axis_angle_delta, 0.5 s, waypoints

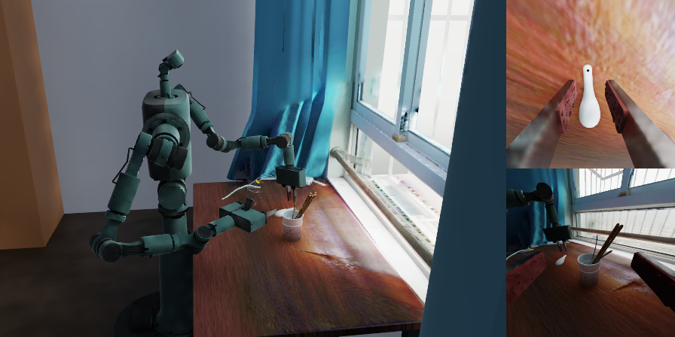R 331 -287 193, 79 61 -1, 61 -79 0, 86. L 527 86 53, 9 -11 -99, 53 -84 14, 27. Camera 83 -1767 889, 13 93 -34, 99 -14 0

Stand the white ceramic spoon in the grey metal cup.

left position: 0.2 0.2 -3.9; rotation: 0.75 0.57 0.34 5.0; gripper: 2.8
